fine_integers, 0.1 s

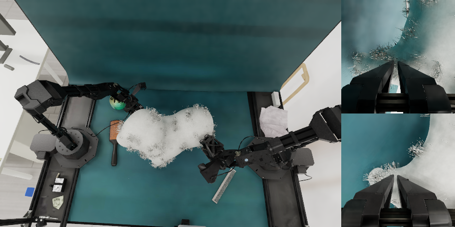R -12 -135 153, 35 47 -81, 55 60 58, 0. L 103 120 151, -54 -73 -41, -33 -27 90, 0. Camera -256 8 1010, 43 1 -90, 5 -100 2
-1246,-13531,15274,10118,26558,8788,0,10320,12033,15111,18797,-7246,-3361,0

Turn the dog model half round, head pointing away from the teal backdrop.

3522,-14120,15191,14039,26101,9528,0,6661,12697,15041,18624,-7993,-2500,0
